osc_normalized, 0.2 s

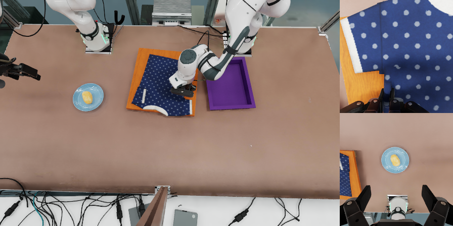R 532 -546 444, -13 5 -99, -4 -100 -4, 89. L 414 107 92, 0 1 -100, -25 -97 -1, 12. Camera 878 33 1050, -32 -1 -95, -2 100 -1

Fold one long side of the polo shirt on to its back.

[0.000, 0.000, 0.000, 0.000, 0.000, 0.000, -1.00, -0.014, -0.052, 0.109, 0.061, -0.016, 0.000, 1.00]
